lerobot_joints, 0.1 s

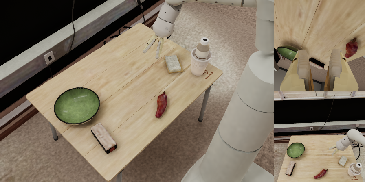R joints -33 51 58 72 -6 68 -104, 521 -132 166, 0 59 -81, -90 -36 -26, 47. Camera -55 588 1027, 43 -46 -78, -73 -68 0
{"j1.pos": -33.2, "j2.pos": 51.4, "j3.pos": 58.2, "j4.pos": 72.2, "j5.pos": -5.9, "j6.pos": 68.3, "j7.pos": -103.9, "grip.pos": 32}

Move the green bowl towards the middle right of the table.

{"j1.pos": -22.2, "j2.pos": 52.8, "j3.pos": 60.3, "j4.pos": 75.5, "j5.pos": -18.8, "j6.pos": 59.9, "j7.pos": -106.0, "grip.pos": 31}
